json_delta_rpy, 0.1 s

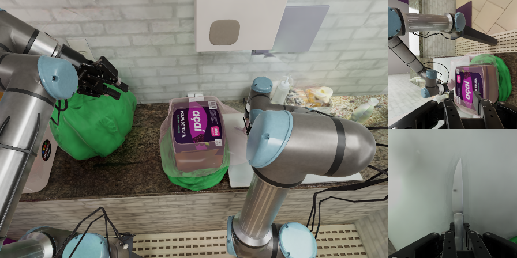R 514 -284 56, -1 0 -100, -85 53 1, 18. L 364 183 515, 0 -71 -71, 1 71 -71, 36. Camera -91 -1 981, 56 -2 -83, -5 -100 0

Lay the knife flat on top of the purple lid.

{"right": {"position": {"x": -11.7, "y": 10.9, "z": 15.8}, "rotation": {"roll": 0.0, "pitch": 0.0, "yaw": -1.5}, "grip": 0.00}}
